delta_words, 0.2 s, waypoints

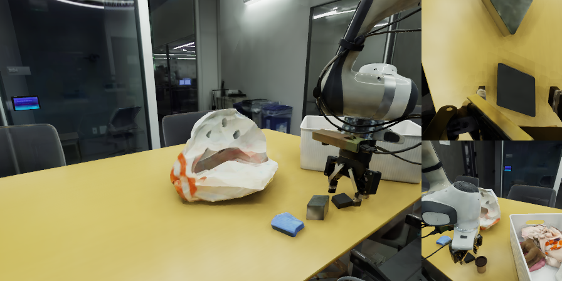R 350 327 573, -15 99 -6, -33 0 94, 71. Camera 343, -1 26 97, 100 3 0

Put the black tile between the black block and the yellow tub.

R right 1 up 44 near 3 tipaway 0 close 1
